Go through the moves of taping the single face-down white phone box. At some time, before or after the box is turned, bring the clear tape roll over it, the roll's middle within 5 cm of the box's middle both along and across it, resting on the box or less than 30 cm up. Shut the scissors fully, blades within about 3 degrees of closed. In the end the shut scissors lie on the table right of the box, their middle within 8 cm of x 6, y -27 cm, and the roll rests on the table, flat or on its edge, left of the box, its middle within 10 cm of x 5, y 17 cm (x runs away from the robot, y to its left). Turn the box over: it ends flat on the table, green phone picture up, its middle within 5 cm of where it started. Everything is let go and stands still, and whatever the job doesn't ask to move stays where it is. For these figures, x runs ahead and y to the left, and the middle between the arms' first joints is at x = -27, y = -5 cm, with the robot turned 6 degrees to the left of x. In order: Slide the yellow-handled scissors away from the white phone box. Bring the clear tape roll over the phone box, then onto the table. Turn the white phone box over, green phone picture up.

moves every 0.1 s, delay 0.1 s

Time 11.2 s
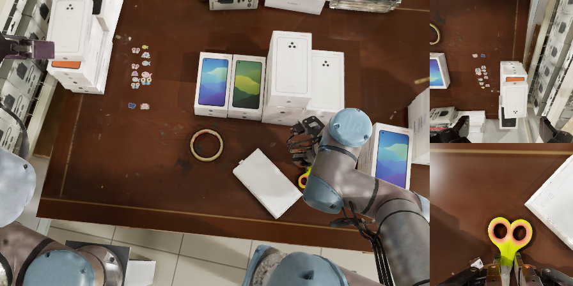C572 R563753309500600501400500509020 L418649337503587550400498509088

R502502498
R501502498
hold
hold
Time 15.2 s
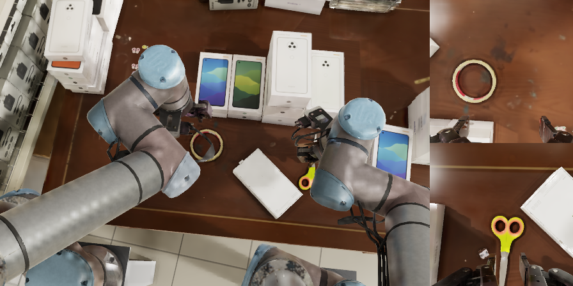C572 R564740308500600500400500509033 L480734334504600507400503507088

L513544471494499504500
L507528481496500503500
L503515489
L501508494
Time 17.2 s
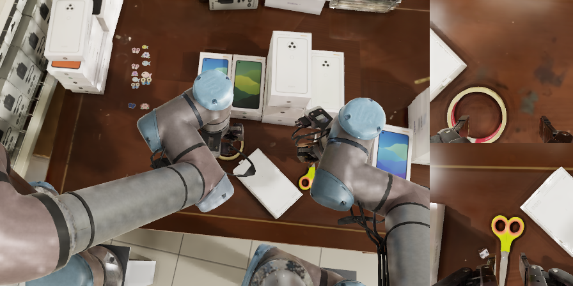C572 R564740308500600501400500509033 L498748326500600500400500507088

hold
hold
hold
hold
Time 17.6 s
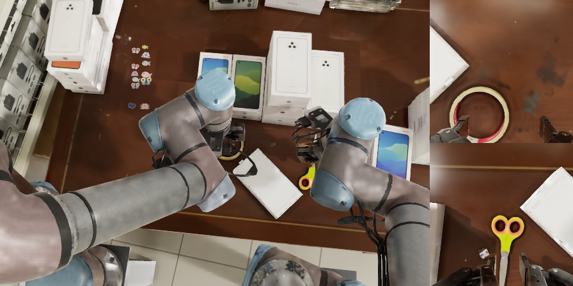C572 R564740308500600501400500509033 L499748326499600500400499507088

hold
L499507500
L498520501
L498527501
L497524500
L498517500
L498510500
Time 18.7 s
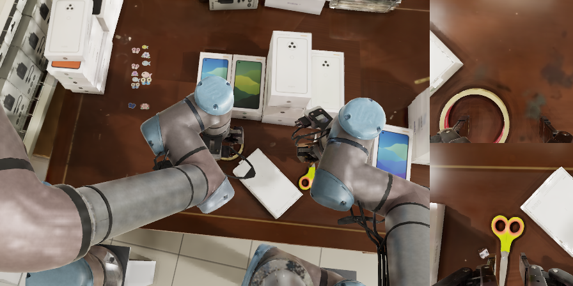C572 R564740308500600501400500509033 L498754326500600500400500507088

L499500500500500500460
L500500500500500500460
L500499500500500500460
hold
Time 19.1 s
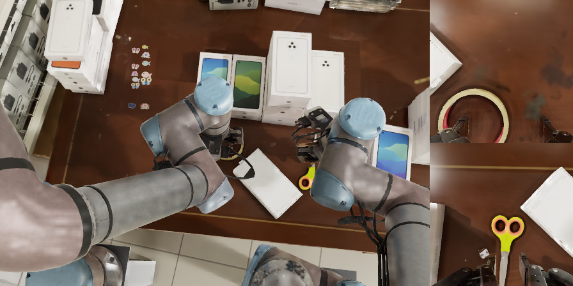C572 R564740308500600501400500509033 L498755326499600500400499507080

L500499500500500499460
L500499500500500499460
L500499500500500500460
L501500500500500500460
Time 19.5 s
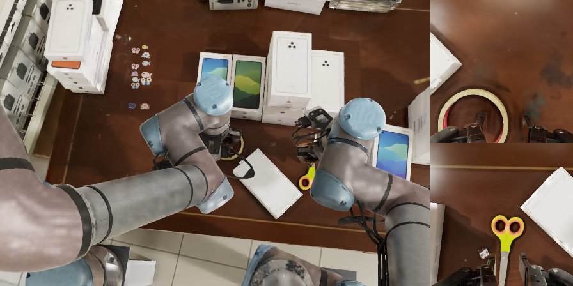C572 R564740308500600501400500509033 L498754326500600500400500507045

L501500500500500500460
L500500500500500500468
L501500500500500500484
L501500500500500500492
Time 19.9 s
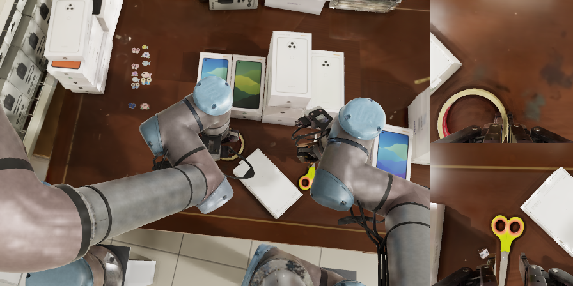C572 R564740308500600501400500509033 L498754326500600500400500507008

L501500500500500500493
L500500500500500500493
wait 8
L501489499
L502477498
L512464486
L523455475
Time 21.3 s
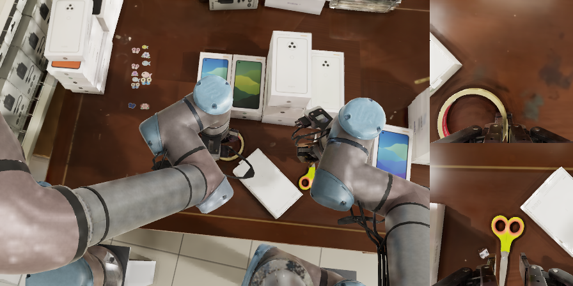C572 R564740308500600500400500509033 L498753325500600499400500507007

L533452464
L539451456
L543451451
L544451449
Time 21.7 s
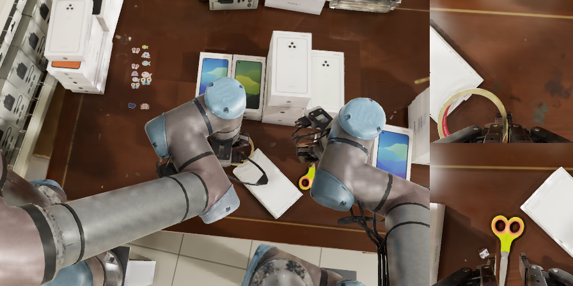C572 R564740308500600500400500509033 L505742318499600500400500507007

L545451448
L545451447
L535463460
L524474472
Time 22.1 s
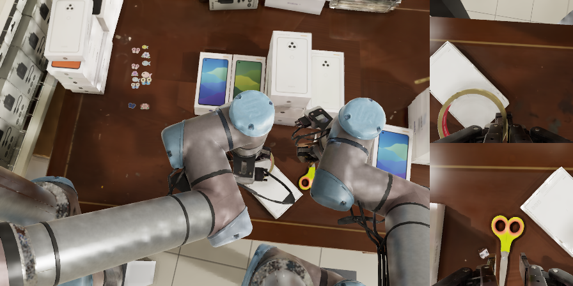C572 R564740308500600500400500509033 L516731306499600500400500507007

L514484484
L508491492
L504495496
L503497498
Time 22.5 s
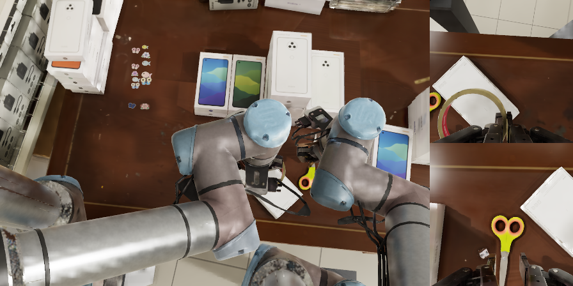C572 R564740308500600500400500509033 L520726301499600500400500507007

L502498499
hold
hold
hold
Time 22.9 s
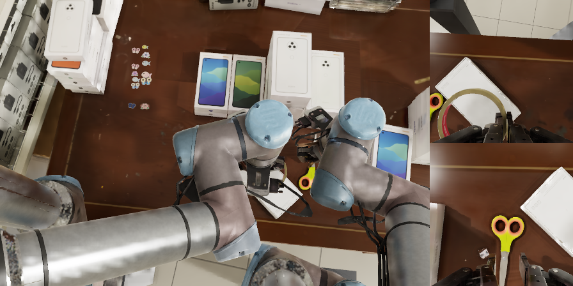C572 R564740308500600500400500509033 L521725301500600500400500507007

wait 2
L491505507
L470517523
L437534542
L399550557
L410544548
L385552547
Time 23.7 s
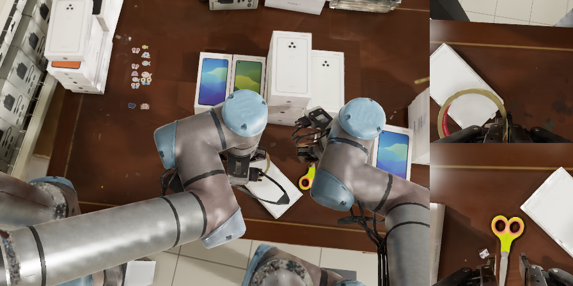C572 R564740308500600500400500509033 L508732309500600500400500507007

L412538532
L391545528
L379547519
L401538512
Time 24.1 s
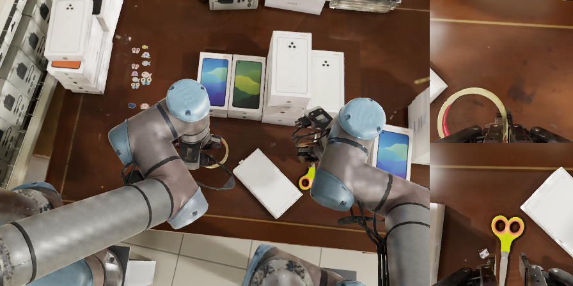C572 R564740308500600500400500509033 L484743318500600500400500507007

L402536504
L423527498
L445519497
L465512497
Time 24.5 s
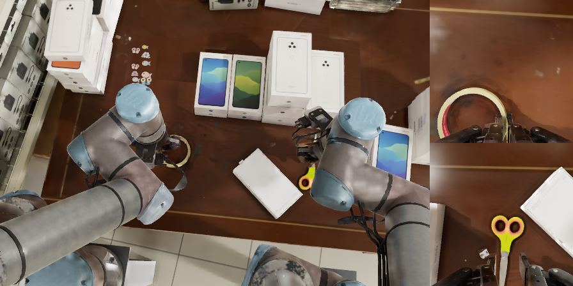C572 R564740308500600500400500509033 L460751320500600500400500507007

L481507498
L490504499
L495502499
L498501499
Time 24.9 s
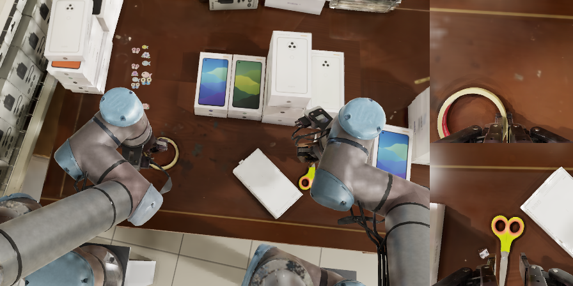C572 R564740308500600500400500509033 L454754319500600500400500507007

hold
hold
hold
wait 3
L501499501500500500520
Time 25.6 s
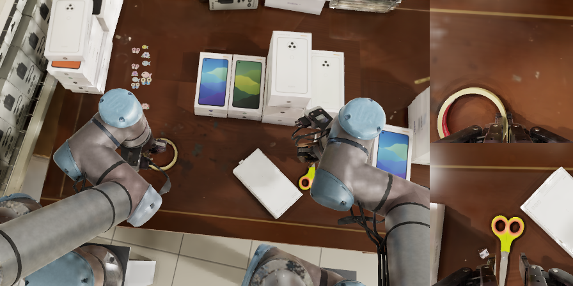C572 R564740308500600500400500509033 L453754319500600500400500507007

L500498501500500500520
L500495501500500500520
L500491500500500500520
L500471500500500500516
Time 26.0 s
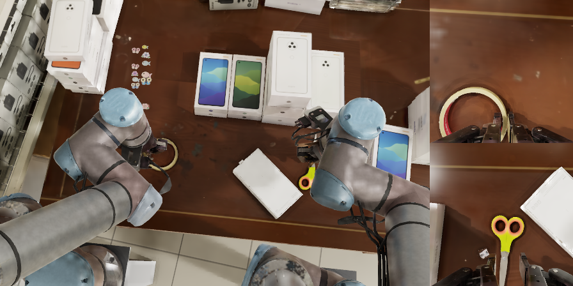C572 R564740308500600500400500509033 L454753319500600500400500507019

L499453500
L499457500
L499466500
L499480500
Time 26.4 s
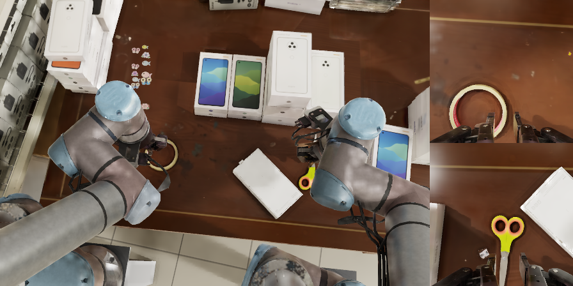C572 R564740308500600500400500509033 L454745319500600500400500507027

L499490500
L499495500
L499498500
hold
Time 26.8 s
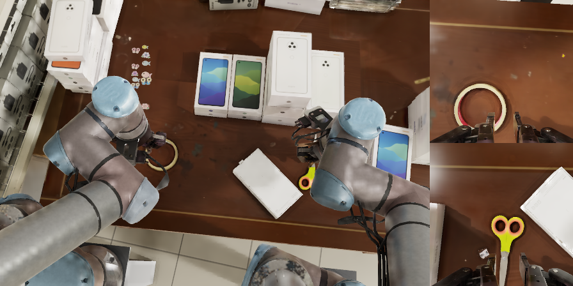C572 R564740308500600500400500509033 L454741319500600500400500507027

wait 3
R499500500500499501500
R497502499498496503500
R493505498497491506500
R489508497495485511500
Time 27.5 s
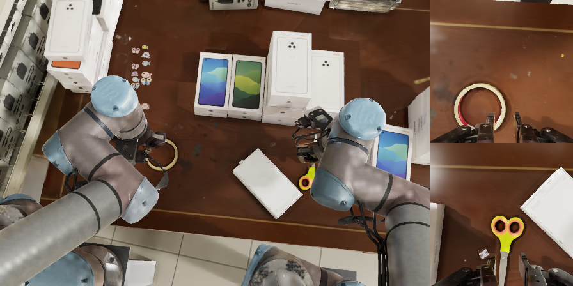C572 R564740308499600500400499508033 L454741319500600500400500507027

R484509497494479515500
R480510497494475520500
R477510497495471524500
R474508497497470528500
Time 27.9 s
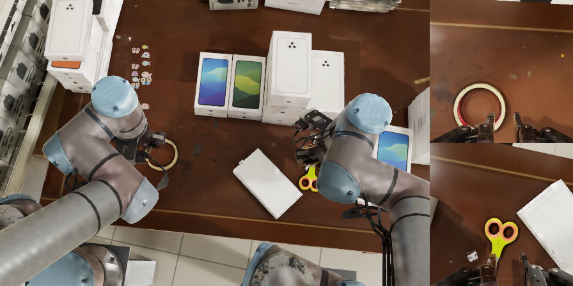C572 R560742307488599494401488493033 L454741319500600500400500507027

R473506498499469530500
R472502499501470532500
R473499501504471532500
R475496503506474532500
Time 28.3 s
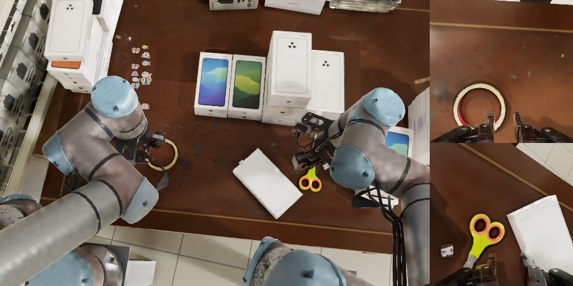C572 R554744306467593486412465469033 L454741319500600500400500507027

R478495505508478530500
R482494506508482526500
R486494506508486522500
R490495505506490516500
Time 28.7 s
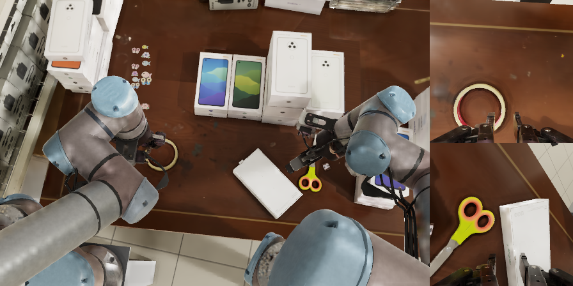C572 R548743307448583481431446451033 L454741319500600500400500507027

R494496504504494510500
R497497502502496506500
R498498501501498503500
hold
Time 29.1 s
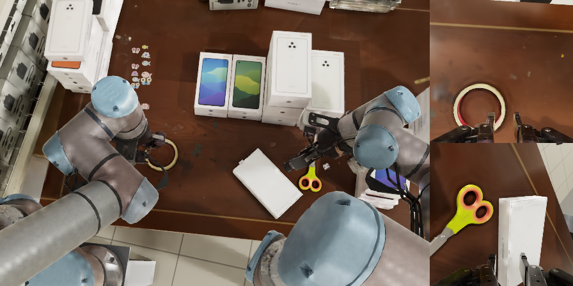C572 R546742308441578481441441445033 L454741319500600500400500507027

hold
hold
hold
hold
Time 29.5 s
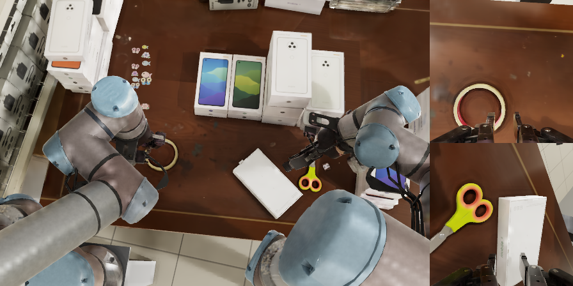C572 R546742308440578481442441444033 L454741319500600500400500507027

L503499499501499499500
L510498498502496498500
L520496495503492495500
L532494491504487493500
L544492486504483490500
L553489480503479487500
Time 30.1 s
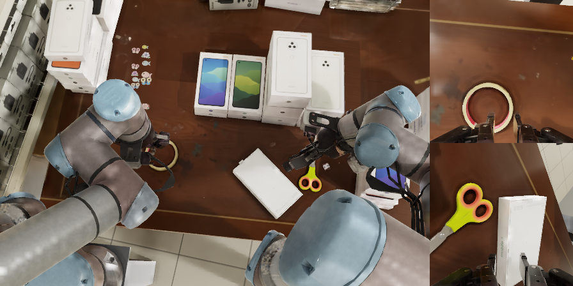C572 R546742308440578481442441444033 L458740318503600502400503501027

L559487475502477484500
L562485470501476483500
L561483467499476482500
L557483465497477482500
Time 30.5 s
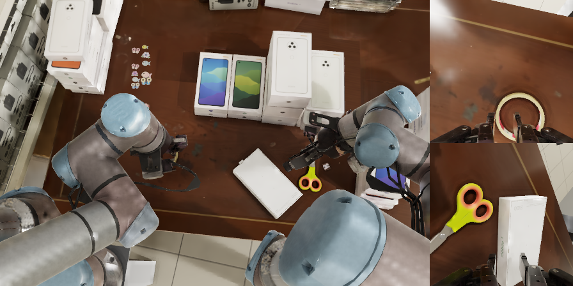C572 R546742308440578481441441444033 L472737313514599507403515483027

L551484466496479483500
L542486469495483486500
L531490476496487489500
L519493483497492493500
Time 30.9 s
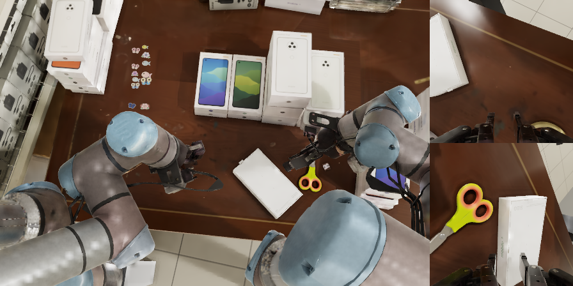C572 R546742308440578481441441444033 L486733305528596508411529464027

L511496490498495496500
L505499494499498498500
L502500497
hold
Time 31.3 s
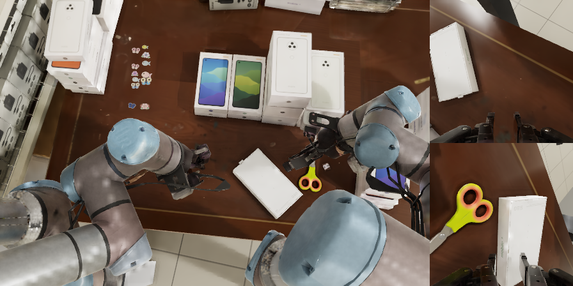C572 R546742308440578481441441444033 L488732303531595508414531461027

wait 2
L502501499
L508504499500497499500
L517508499501494498500
L527513497502490497500
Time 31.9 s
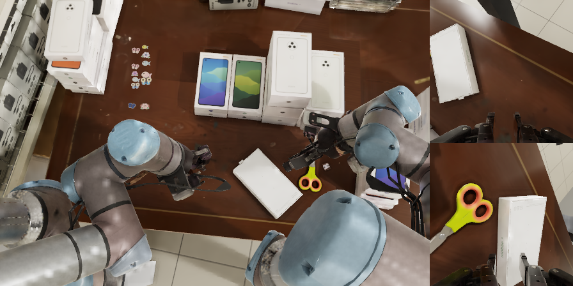C572 R546742308440578481441441444033 L489732303531595508414532460027

L537517495503487496500
L545520491504484493500
L552521486504481491500
L555521480503479488500
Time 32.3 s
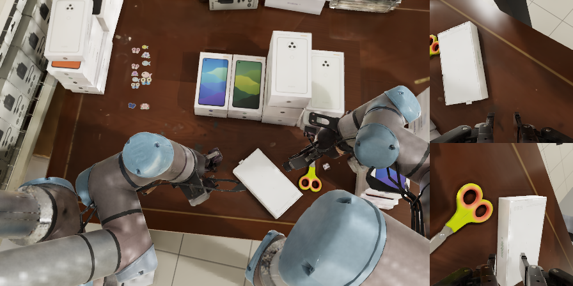C572 R546742308440578481441441444033 L499737301534593515421536451027

L556519475502478486500
L554517471501478484500
L550514468499479483500
L544510468498481482500
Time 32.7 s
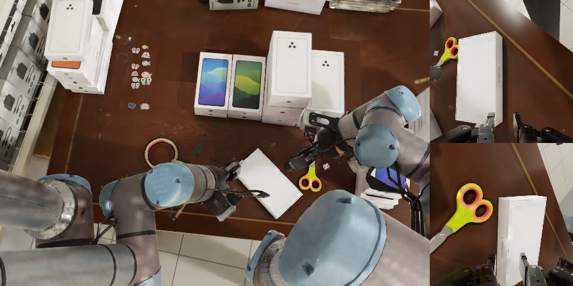C572 R546742308440578481441441444033 L511741297540589522434545440027

L537507469497483483500
L529504473497486485500
L521502480497490489500
L513501487498493493500
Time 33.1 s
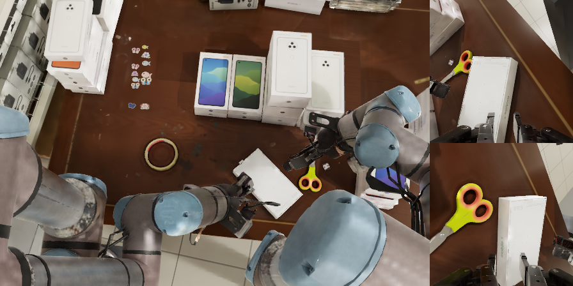C572 R546742308440578481441441444033 L521743290548583527450552431027

L507501493499496496500
L503501497499498498500
L502501499
hold
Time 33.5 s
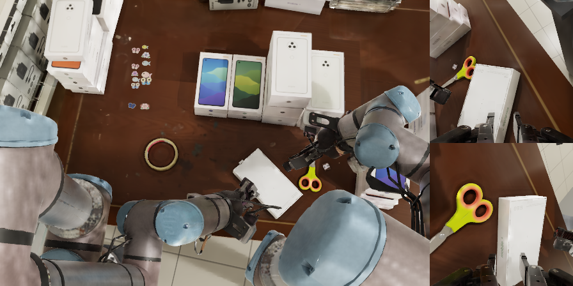C572 R546742308440578481441441444033 L523743287551581528455553428027

hold
hold
hold
hold
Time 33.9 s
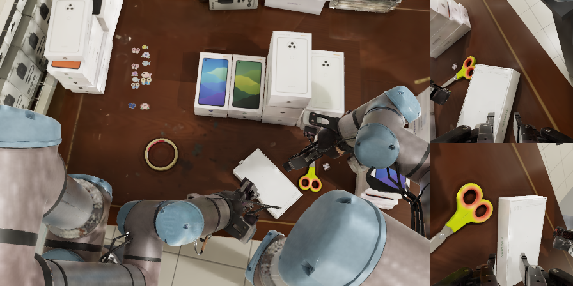C572 R546742308440578481441441444033 L523743287551581528456553428027

hold
R500504500500500500467 L500503500501500500474
R500508500500500500467 L500507500501500500474
R499511500500500500467 L500510500500500500474
R499513499 L499512500
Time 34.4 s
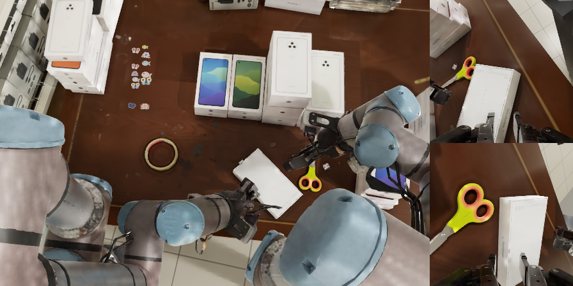C572 R546743308440578481441441444025 L524744287551581529456554428019

R498513499500500500476 L499513501500500500482
R498512499500500500492 L499512501
R498511499 L499511501
R499510499 L499510501
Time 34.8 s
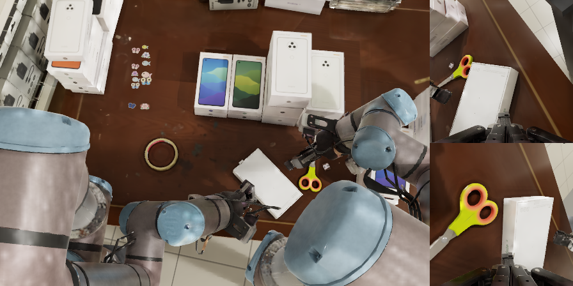C572 R546745308440578481441441444000 L524746287551581529456553428000

R499509499 L499509500
R499508499 L499509500
R499507499 L499507500
R499506499 L500506501
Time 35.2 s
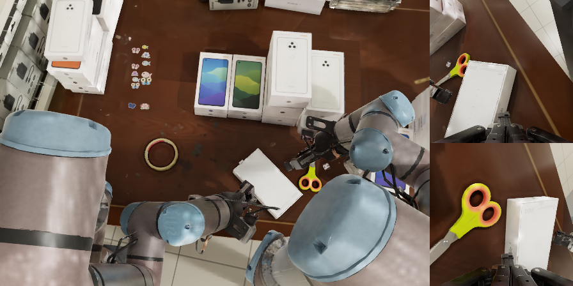C572 R546748308440578481441441444000 L524749287551581529456554428000

R498506499 L500506501
R498505499 L500505501
R498505498 L501505501
R498505498 L501504501
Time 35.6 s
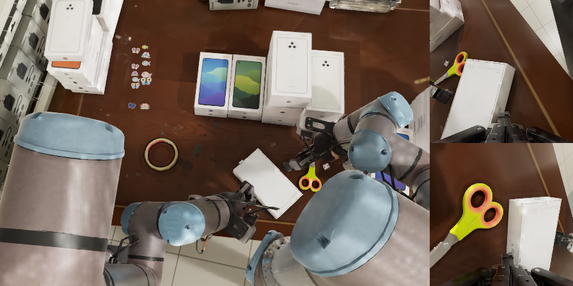C572 R546749308440578481441441444000 L524750288551581529456554428000

R498504498 L501504501
R498504498 L501504501
R498504498 L501504501
R498504498 L501503501
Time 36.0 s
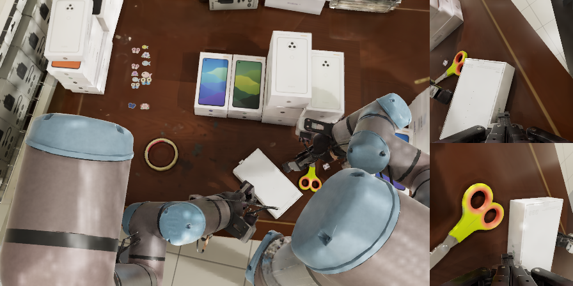C572 R545750308440578481441441444000 L524751288551581529456554428000

R498504498 L502503501
R498504498 L502503501
R498504498 L502504501
R498504499 L501504501
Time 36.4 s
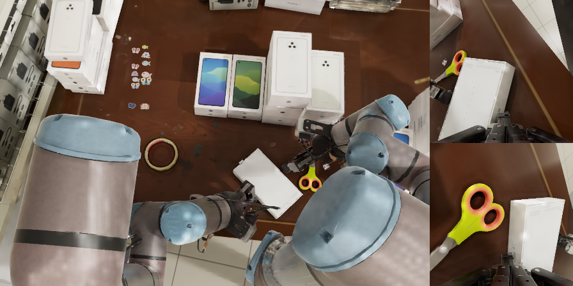C572 R545751307440578481441441444000 L524752288551581529456554428000

R498503499 L501503501
R499502499
hold
hold
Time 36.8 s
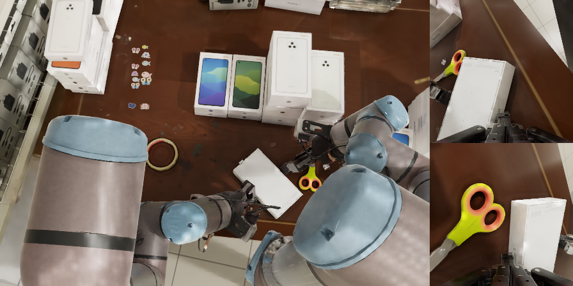C572 R545751307440578481441441444000 L525753289551581529456554428000

R498501499
R498501498 L501500501
R497500498 L502500502
R497500497 L503500502
R497500498 L502500502
R498499499
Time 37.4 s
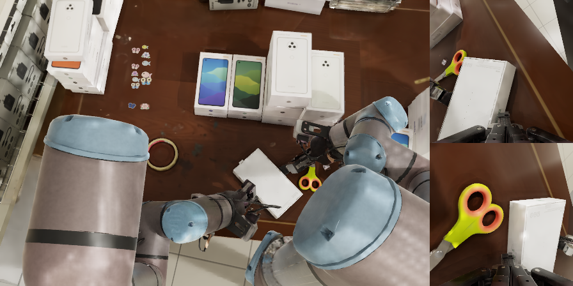C572 R544752306440578481441441444000 L525753289551581529456554428000

hold
hold
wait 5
R501499500500506500500 L499498506503506502500
R503498500500512500500 L498497512506512504500
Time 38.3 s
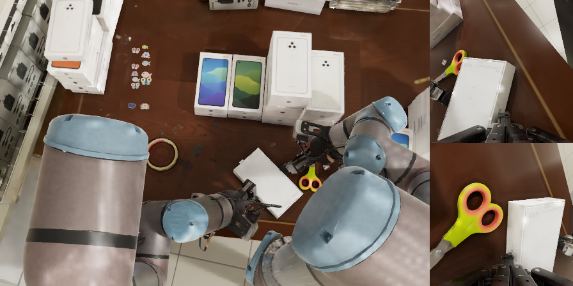C572 R544752307440578481441442444000 L525753289551581528456553428000

R503498500500514500500 L498497513506513505500
R504498501500518501500 L497496517508517505500
R505498502500520501500 L497496519509520506500
R504499501499518501500 L498497516508517504500
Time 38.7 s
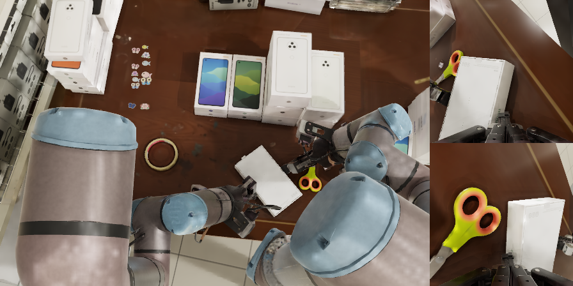C572 R545751307439578489434442452000 L524752292551582527444555437000

R504499501499519501500 L498497518510519504500
R504499501499521500500 L499497519511521504500
R503500501500518500500 L499497516509518503500
R503500501500519500500 L500498517510519503500
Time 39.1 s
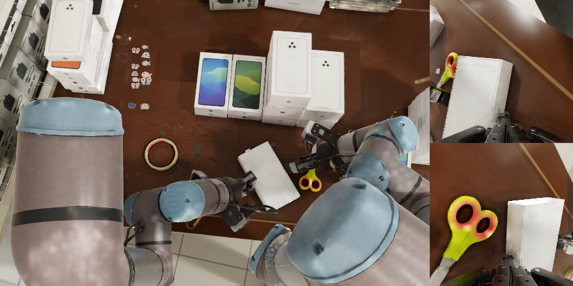C572 R546751308437578498428441462000 L523752296551582525434556450000

R502500501500519500500 L500498518510518503500
R502500501500518501500 L500498517509518502500
R502500500500518501500 L501498517510517502500
R501500500500517501500 L501497516509517501500
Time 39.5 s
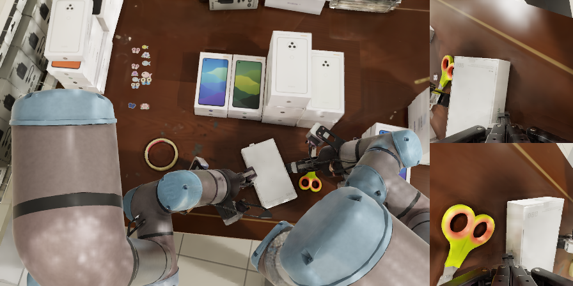C572 R547751308438578508423442473000 L523752300552582523426557465000

R501499500500516501500 L502497515509516501500
R501499500500514500500 L502497514508515501500
R500499500500513500500 L502497513507513500500
R500500500500512500500 L502498511507512500500
